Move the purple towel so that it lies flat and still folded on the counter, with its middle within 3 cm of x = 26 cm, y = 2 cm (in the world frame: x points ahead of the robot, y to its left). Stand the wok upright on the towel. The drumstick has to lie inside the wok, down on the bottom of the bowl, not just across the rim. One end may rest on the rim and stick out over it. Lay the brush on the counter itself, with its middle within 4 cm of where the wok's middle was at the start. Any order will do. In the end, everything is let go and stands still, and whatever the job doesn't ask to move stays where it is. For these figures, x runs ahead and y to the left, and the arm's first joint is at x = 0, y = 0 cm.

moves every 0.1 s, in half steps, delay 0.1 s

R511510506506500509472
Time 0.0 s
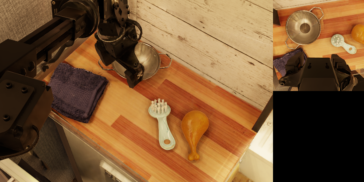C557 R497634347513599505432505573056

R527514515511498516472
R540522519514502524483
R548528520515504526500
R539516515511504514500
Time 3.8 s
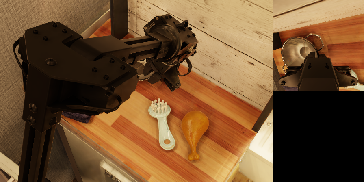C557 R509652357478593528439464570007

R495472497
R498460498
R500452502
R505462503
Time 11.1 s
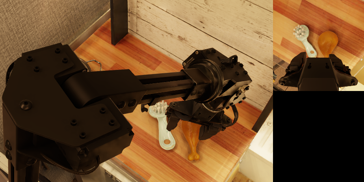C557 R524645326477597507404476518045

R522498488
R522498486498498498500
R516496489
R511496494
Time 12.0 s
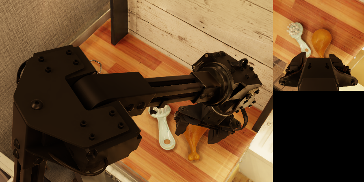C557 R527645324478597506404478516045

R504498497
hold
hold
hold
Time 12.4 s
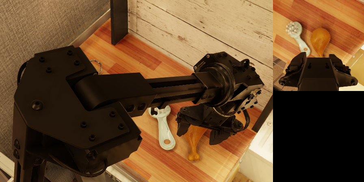C557 R527645324478598505404478517045

R496514501
R491530504
R488540502
R486544502
R484538501
R486530501
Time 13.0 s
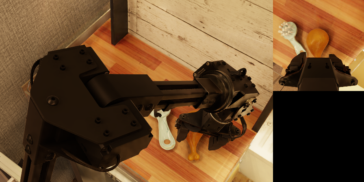C557 R528651323480598505404479518045

R488520502
R490516502
R492510503500500500460
R492506503500500500460
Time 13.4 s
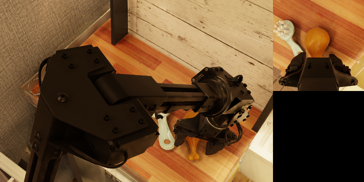C557 R527654323480598505404479518039

R491506504500498502468
R491506504500500502478
R494504503500500500479
R494504501500500500480
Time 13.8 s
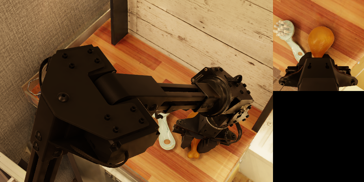C557 R527654323480598505404479517021

R494504501500500502481
R496502501
R496490501
R496478501
R498460500
R498444500
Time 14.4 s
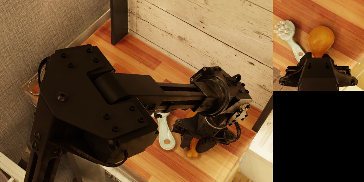C557 R526653323479598504404478516020

R507442503
R509452503
R509468504
R511480504503502495490
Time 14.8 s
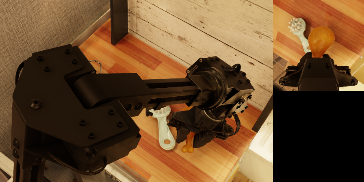C557 R524647322476597503404476515019

R509484503
R509486503
R509486503
R511486504
R509490503
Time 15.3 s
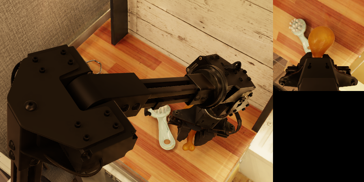C557 R524646323477597504404477515019

R504494501
R502496500
hold
hold
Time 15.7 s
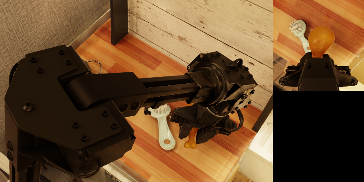C557 R525645323478597504404477515019

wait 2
R483494505496502499490
R464490513492504499490
R443488521488502500490
R429488525484500501490
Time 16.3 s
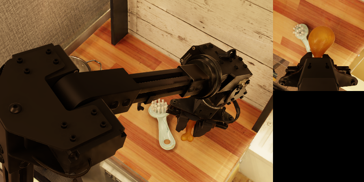C557 R522642326480598504404479521019

R423490524484500503490
R425492524484500501490
R425494522484500501490
R423494524484498501490
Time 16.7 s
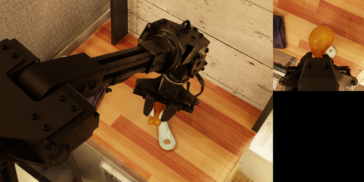C557 R509639331479598495406481527019

R448496514488498502490
R448498514488498502490
R438496517486502501490
R427494525484500501490
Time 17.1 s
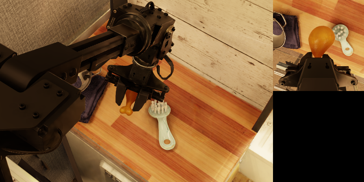C557 R498638334477596487407482532018

R446496518490498500490
R451498519492498499490
R439496523488502500490
R428496527486502502490
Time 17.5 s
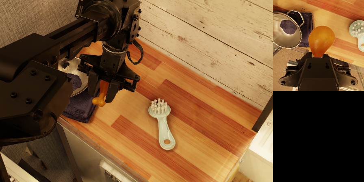C557 R487636338478595479408486535018

R449500519490498502490
R448506517488500502490
R437506524484504503490
R431508525482502503490
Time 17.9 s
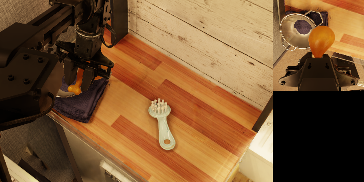C557 R477635342477594473409489539018

R450508515486500502490
R471524507490500502490
R481534506490502502490
R485536505490504502490
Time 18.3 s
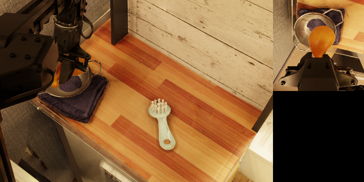C557 R468636344476591465409492541018

R486532502490504502490
R489526504494502501490
R492524503
R494522501
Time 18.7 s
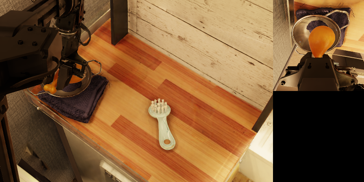C557 R467641344475589461410494543018

R496522501
R496522499496500501490
R496522499
R496520499
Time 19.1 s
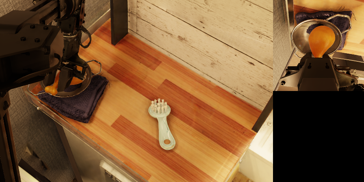C557 R467643345475588460410494543018

R494514499500500502520
R496510499500500502520
R496508499498500500516
R496508499
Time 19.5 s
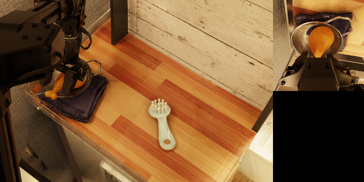C557 R467644345475589461410494544035

R495508497
R498508498
R498506498
R498502500
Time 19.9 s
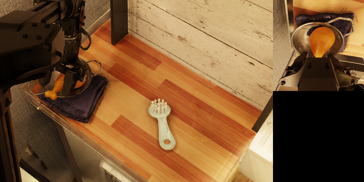C557 R466645345475589461410494544036

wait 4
R501482504
R503464508
R518452507504496499506
R530448507510492498506
R552466495518484497500
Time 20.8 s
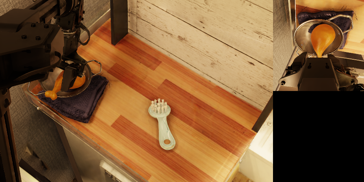C557 R466641346475588460410494543040

R570492483521478494500
R560500485515486495500
R559506477513486496500
R569510475519478493500
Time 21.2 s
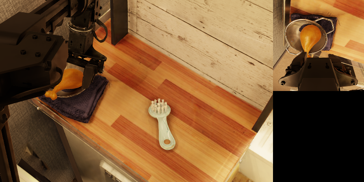C557 R476639345480593468405490530042

R559504477515484493500
R561504477515486495500
R566508474519478494500
R558506473513484494500
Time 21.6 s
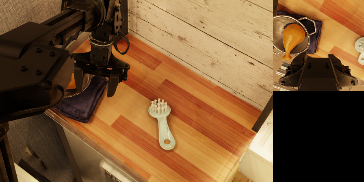C557 R487641342487597477401490514042

R560504473513486494500
R567508476519478494500
R559506475513484494500
R552504474511488494500
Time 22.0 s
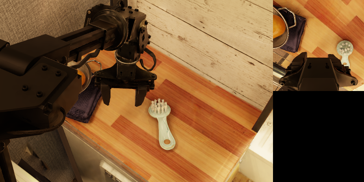C557 R497643339491599487400491500042

R545504480511486496500
R543504478509490496500
R537502481509492496500
R528500485508494497500
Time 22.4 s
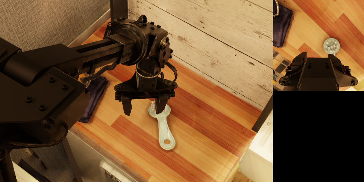C557 R506645336495600494401495490042

R524500487506494497500
R521500490506494497500
R520500488504496497500
R518498489504496497500
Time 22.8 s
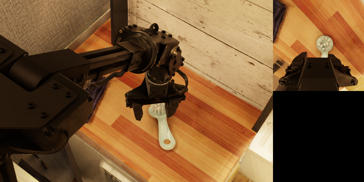C557 R510646334497600498401497485042

R518500489504496497500
R518500489504494497500
R513500492
R505498493
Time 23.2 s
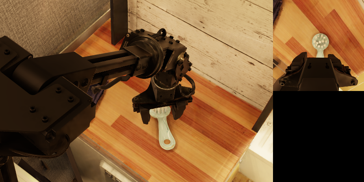C557 R513646333499600499402499481042

R501498496
R503498495
R501498496
R501498496
R503498495
R504496499
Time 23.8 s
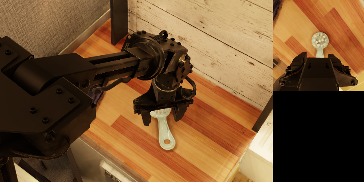C557 R513646333499600499402499481042

R500498500
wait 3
R500516498
R500530498
R499540496
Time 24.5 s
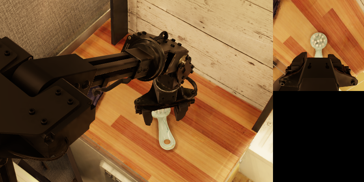C557 R514646333500600501402501481042

R499544494
R497540494
R497534494
R497524496
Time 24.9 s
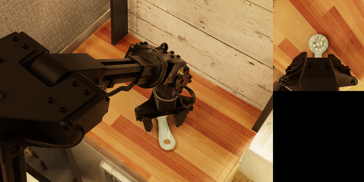C557 R514653333501600502402501481042

R497518494
R497512496498502502460
R499508496498502502460
R498506498498500502472
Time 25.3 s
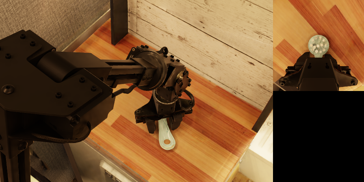C557 R514654333500600502402501481024

R499508496498500502482
R499508496498500502483
R497508496498500500483
R497490496
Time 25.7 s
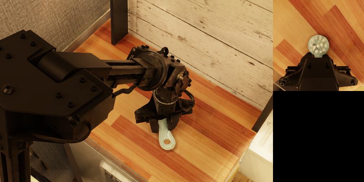C557 R514654333500600502402501481017

R499472496
R500458498
R502450502
R505464503
R505480505
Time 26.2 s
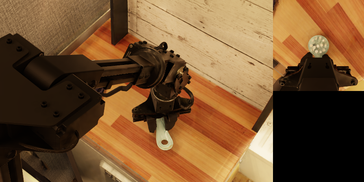C557 R513651331498600499402498481017

R505488505
R507488505
R505488505
R505488505
R505492503
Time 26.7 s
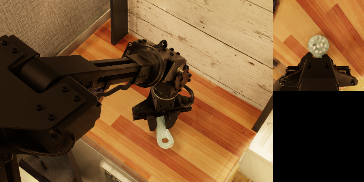C557 R513650331498600500402498481017

R503496504
R502496502
hold
hold
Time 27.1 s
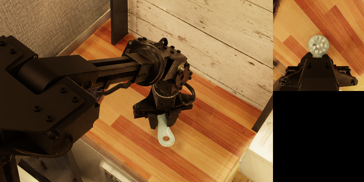C557 R513649332499600500402499481017

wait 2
R495500517500508500490
R490500532500514500490
R481504554500518502490
R474508568498522502490
R475512555496516503490
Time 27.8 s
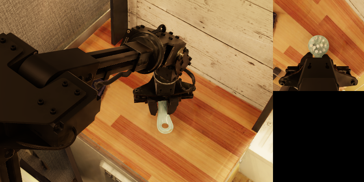C557 R513647339500600503400500495017

R475512555498514500490
R473510562498522500490
R474510560498516502490
R474512558496514503490
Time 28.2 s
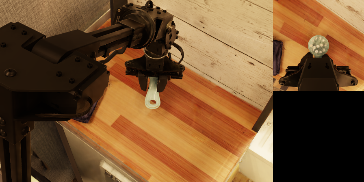C557 R510647350500600503401500510017

R477514555496520503490
R475514553498516500490
R479514532498508500490
R485522519498508502490
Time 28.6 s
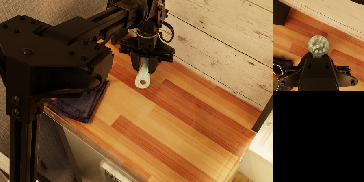C557 R506647360500600503403499523017

R490528514496512503490
R490532512496512501490
R490528510498510500490
R489520508
